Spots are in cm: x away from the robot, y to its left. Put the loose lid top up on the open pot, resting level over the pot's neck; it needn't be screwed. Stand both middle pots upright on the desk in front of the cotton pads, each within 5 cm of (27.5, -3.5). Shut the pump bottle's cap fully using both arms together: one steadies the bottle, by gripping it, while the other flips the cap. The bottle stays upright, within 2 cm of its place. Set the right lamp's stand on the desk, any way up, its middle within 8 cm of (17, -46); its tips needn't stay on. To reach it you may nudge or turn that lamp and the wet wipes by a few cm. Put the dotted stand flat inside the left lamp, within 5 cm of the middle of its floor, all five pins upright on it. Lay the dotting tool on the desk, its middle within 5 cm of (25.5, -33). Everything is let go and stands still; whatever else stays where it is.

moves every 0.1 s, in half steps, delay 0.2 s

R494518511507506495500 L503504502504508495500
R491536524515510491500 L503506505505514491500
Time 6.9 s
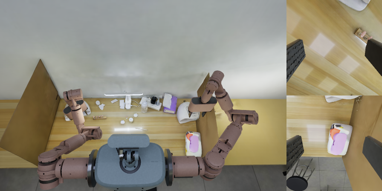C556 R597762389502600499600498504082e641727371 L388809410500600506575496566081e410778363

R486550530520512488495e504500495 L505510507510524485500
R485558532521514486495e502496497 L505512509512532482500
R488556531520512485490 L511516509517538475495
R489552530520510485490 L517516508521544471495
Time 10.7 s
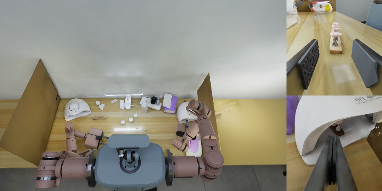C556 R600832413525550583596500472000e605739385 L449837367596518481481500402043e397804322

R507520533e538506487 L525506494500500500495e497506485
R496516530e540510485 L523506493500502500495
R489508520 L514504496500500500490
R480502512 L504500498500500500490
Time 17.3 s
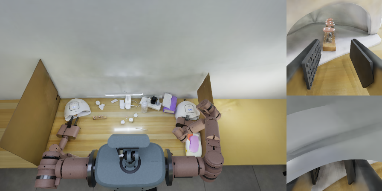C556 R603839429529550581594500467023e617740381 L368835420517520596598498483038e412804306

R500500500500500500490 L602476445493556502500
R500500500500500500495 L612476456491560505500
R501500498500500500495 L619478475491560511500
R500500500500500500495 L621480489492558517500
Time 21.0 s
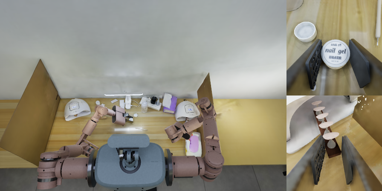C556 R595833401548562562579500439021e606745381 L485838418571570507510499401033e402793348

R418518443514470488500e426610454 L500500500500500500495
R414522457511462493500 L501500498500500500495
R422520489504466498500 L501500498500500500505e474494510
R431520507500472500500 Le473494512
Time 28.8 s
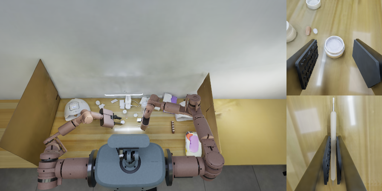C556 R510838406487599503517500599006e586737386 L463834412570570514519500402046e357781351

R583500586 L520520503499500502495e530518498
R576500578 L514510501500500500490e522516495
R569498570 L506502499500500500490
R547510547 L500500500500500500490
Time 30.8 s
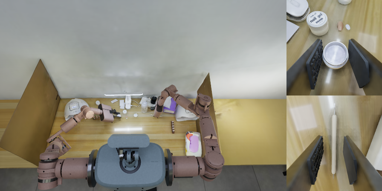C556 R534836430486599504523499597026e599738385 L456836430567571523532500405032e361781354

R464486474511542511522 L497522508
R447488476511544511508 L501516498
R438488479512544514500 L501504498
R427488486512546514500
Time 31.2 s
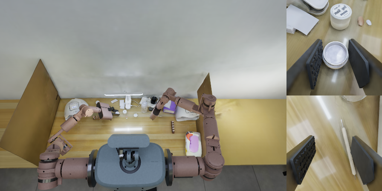C556 R527833425481597517554496584048e603736385 L454838434567570526536500407032e362781354

R421490491510548513500
R411490496513548513500e422526502
R408490501513548513500e408532496
R415492504513544513500
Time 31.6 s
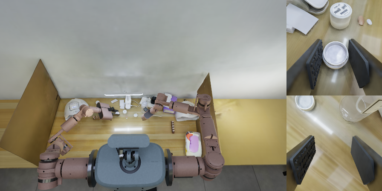C556 R512831424481593533582496557048e594737386 L454838434567570526536500407032e362782354

R427494509513538510500
R447496506509528507500
R459496503508522506500
R479498501503512502500
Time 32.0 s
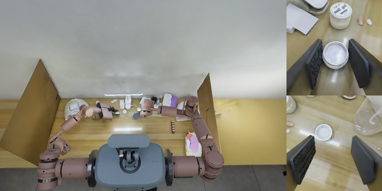C556 R497830425485588545595500531048e579742384 L454838434567570526536500407032e362782354

R491500498
hold
hold
hold
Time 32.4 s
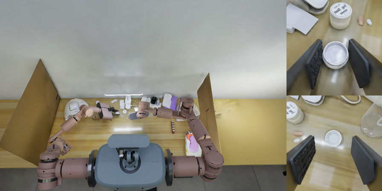C556 R494830426487587548596501526048e574743383 L454838434567570526536500407032e362782354

R498516509 L500500500500500500514
R495532516 L497500500500500500514
R493538515501500498500 L498500499500500500506
R493534515 L500498500
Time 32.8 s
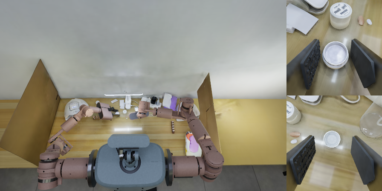C556 R494833428487587547597500526048e573745383 L454838434567570526536500407045e362782353

R494530513 L488484496
R494528513e494530488 L478468493
R495522509500500500495e496528489 L471460492
R496518505499500502495 L471460492
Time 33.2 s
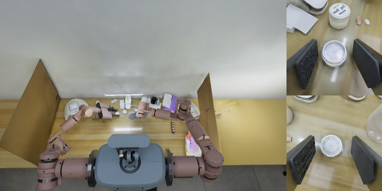C556 R494839431488587548596499526048e571749381 L452836433567570525536500407045e360781353

R498510503499500502490 L481476495
R500504503500500500490 L491492498
R500500500500500500490
R500500500500500500490
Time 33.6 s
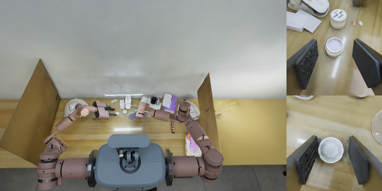C556 R493841432487587548597500526037e570751380 L449831432567570526536500407045e356779352

R500500500500500500490
R500500500500500500490
R500500500500500500495
R500480500500500500495 L496490492497500490500
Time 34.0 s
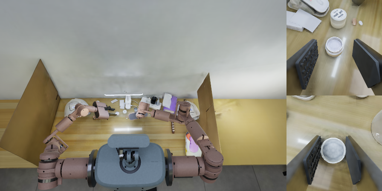C556 R493841432487587548596500526031e570751380 L449831432567570526536500407045e355779352

R500458500500500500495 L492478484496500482500
R487448494498504509505 L481466475494498469507
R477450490495508516500 L475456467493498461507
R459452481490512525500 L465446457488496450500
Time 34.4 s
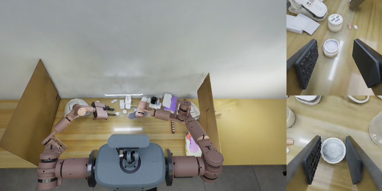C556 R491835431485587547597502525031e571749381 L447826429575562524534494406049e352780347

R447452473487514536500 L460436451489496443500
R433442465482518545500e528526497 L451432446488496437500
R427434463480522551500e527534491 L449430442488498434500e518548425
R420430460479524555500 L446428439489498433500e534550435
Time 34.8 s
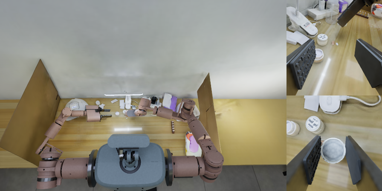C556 R480824425469586542595528513031e575750382 L439812419593529522529476407052e348785334

R418428458479524555500 L448426441491500431500
R417426457479524555500 L445430444492500433500
R417428457479524555500 L447430445492500435500
R415430456479522555500 L453440453494502447500
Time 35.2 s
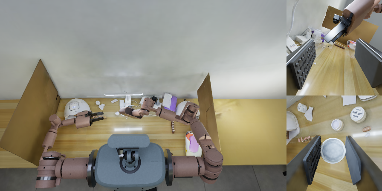C556 R462809417444574538576564489031e578758378 L428797406597484520512460409052e352793324

R415430453481522556500 L458450459496502453500
R416432451479522555500 L470462471497502465500e534520486
R418436453481522554500 L479472478497500475500e531518486
R428446456484518546500 L489486489498500486500
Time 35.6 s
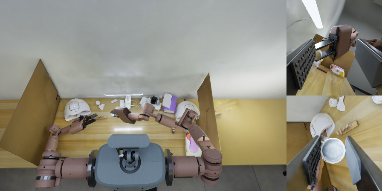C556 R445794408425552540541585467031e574770370 L419787398586453520496455411052e358797320

R437458458486514537500 L497498495
R452468470488512528500
R463474476491508521500
R481488485496504512500
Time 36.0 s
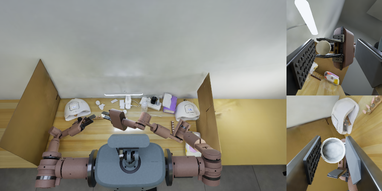C556 R433786402418536545515588456031e567782358 L418785396583449520493454411052e361798318

R495496493
hold
hold
hold
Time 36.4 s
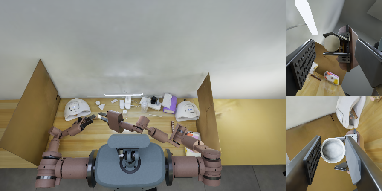C556 R430783399417531546507588453031e563785353 L418785396583449520493454411052e361798318

hold
L517492508
L533486513502498501500
L533486510
L527488508
L523490506
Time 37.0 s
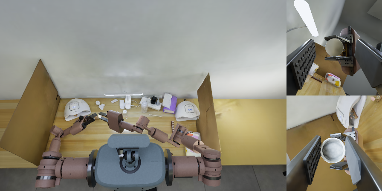C556 R430783399417531546507588453031e563785353 L422782398583448521494455411052e363799318

L522488505
L519488505500500500495
L519488505500500500495
L512494501500500500490
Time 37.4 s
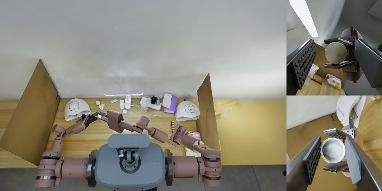C556 R430783399417531546507588453031e563785353 L426780400583448521494455411050e365800318

L506498499500502500490
L501502498500502500490
L500500500500500500490
L500500500500500500490
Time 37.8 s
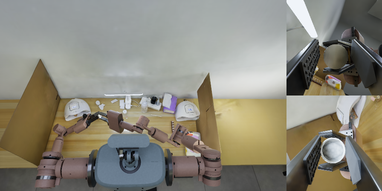C556 R430783399417531546507588453031e563785353 L428779400583448520494455411038e365800318

L500500500500500500490
L500500500500500500490
L500500500500500500490
L500500500500500500495
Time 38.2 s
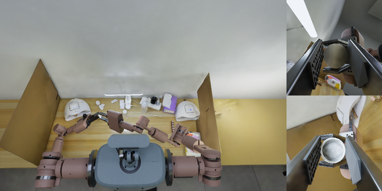C556 R430783399417531546507588453031e563785353 L428780400583448520494455411031e365800318

R500500500500500500520 L500500500500500500495
R500500500500500500520 L500500500500500500495
R500500500500500500508 L500502500500500500505
R501498498
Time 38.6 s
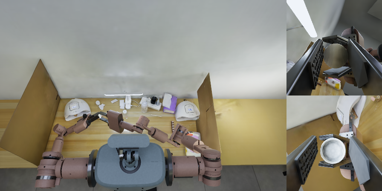C556 R430783399417531546507588453050e563785353 L428780399583448520494455411031e365800318

L480504499
Re506490515 L460508499
R519494492501500498495e520494516 L453516501499500504500
R536488483504498498495 L456522504501498508500
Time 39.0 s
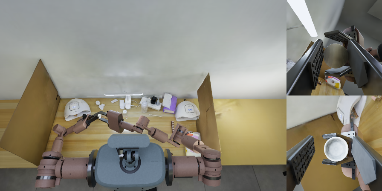C556 R429782399417531546506588452050e564785353 L426781399583448520494455411031e364800318

R538498494512494492490 L483532515504498521500
R531510509520490485490 L511542524505498529500
R533516523530484478490 L530554534507498539500e491490521
R538520530538478474490 L539564541508496547500e494490521
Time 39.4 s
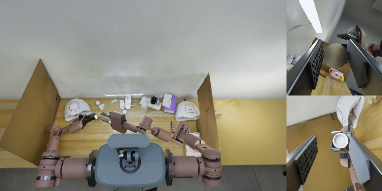C556 R436782398417532546513591460039e571782359 L421787402589459521501456410031e359797322

R543524539544476471490 L544572548511496557500
R546526542548476469490 L546580549510496561500
R546524542549474467490 L543582552512496563500
R546524542547474466490 L543582552513496564500
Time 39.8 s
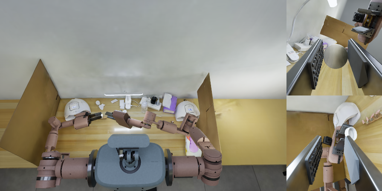C556 R444787404416535541537593495026e583770371 L430803411597495522519466408031e357794326

R548524543547476466490 L539578551513496561500e508494529
R548524543549476467491 L534576550512498558500e518496535
R546524542548474469492 L529566544512500550500
R546524542546474468494 L525556540512500543500
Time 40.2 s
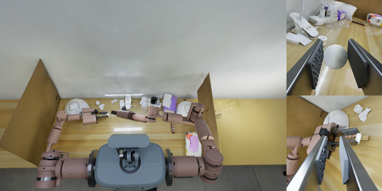C556 R453792412417541538555576536012e591751382 L438820422590536526533484407031e356792331

R555522543546476468495 L518544529508500532500
R562518544546478468500 L514532524507500523500
R572516544543478468500 L507516513503500512500
R578514544540480468500 L503504502
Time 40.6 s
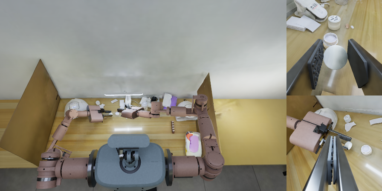C556 R463797420421548538559544568000e595733386 L442830428578555529536499407031e358791337

R581512543535482472500e528432500
R579512539534484473500
R565508534523488480500
R550506527518490484500
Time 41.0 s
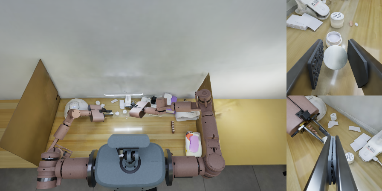C556 R479800428425553540553511584000e600720387 L442830429577556529536499407031e359790338

R528502517511496493500
R511500506
R506500502
R505500504
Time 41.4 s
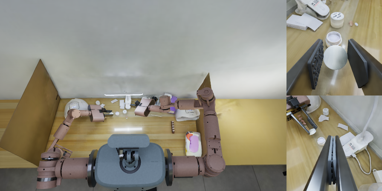C556 R484800431427554541549500587000e602715387 L442830429577556529536499407031e359790338

R503500502
hold
R527504511 L517500508
R551506523 L534500514
R572508534 L540500517501500498500
R581510539 L539502515
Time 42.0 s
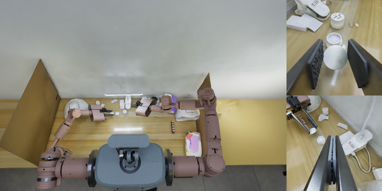C556 R489801432427554541549501587000e605714386 L445830430577556529536500407031e361791340

R585510541 L530506511
R586510540498502499500 L524508509
R586510540 L519506508500500503500
R585510541 L519502508499500504500
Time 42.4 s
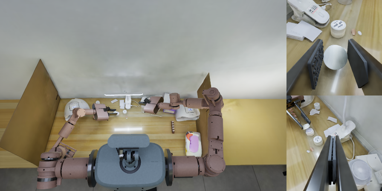C556 R505803440427555541549501587000e613710384 L452831433578556530536500407031e366791343

R573522537 L516500505497500510500
R561534533 L513500506496502515500
R539548525 L509504505493502522500
R527556521 L509504505489500530500
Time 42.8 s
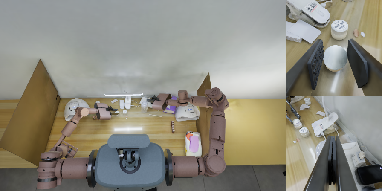C556 R519806447427554542550500587000e617709383 L454832434574560529536500407031e369790346

R518558516 L511504506490502535500
R514558514 L511502506490502535500
R508536506 L511500506492502529500e551468551
R502512501 L509500505493502525500e548472543
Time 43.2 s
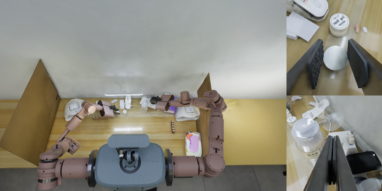C556 R525818452428555542550500586000e617717383 L456834434557579522536500407031e375784356

L508504503494500513500
L506506505
L503504502
hold
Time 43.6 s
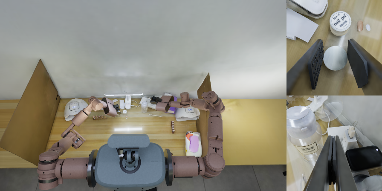C556 R525820452428555542550501586000e616720384 L458834435548586519536500407031e381780363

hold
hold
L500500500499502502516
L498500499499500502516
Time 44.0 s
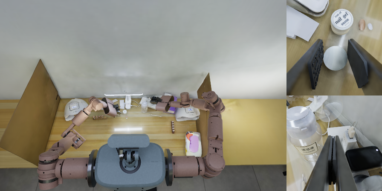C556 R525820452428555542550501586000e616720384 L457835435548586519536500407031e381780363

L498498499500500500507
hold
L497478500
L496458499
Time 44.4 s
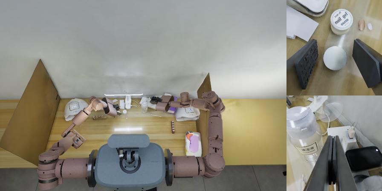C556 R525820452428555542550501586000e616720384 L458835435548586518536500407046e381779363

L507450498505496497500
L517452491509490495500
L544470484516482487536
L566488481522476482536
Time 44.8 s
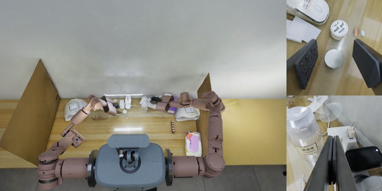C556 R525820452428555542550501586000e616720384 L459826435549585521538501407046e381780362

L593500476528472471513
L611502478534470463500
L612512481532474459500
L606514485529480457500
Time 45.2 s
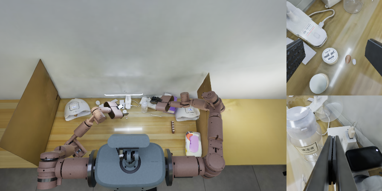C556 R525820452428555542550501586000e616720384 L476822433556566550559511420081e389795343

L589516491524486457500
L576516494519490459500
L554514497512494469500
L538510500509496476500e516502480
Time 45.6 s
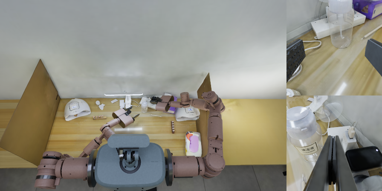C556 R525820452428555542550501586000e616720384 L495824432565535567570505429081e402806320

L519506502506498487500
L506502499
hold
hold
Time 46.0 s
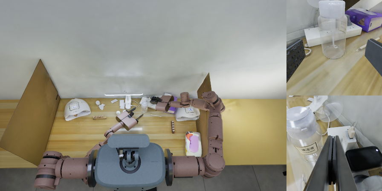C556 R525820452428555542550501586000e616720384 L500826432567526569572500430081e405807316

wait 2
L514506518
L527512534
L531508538
L530506536
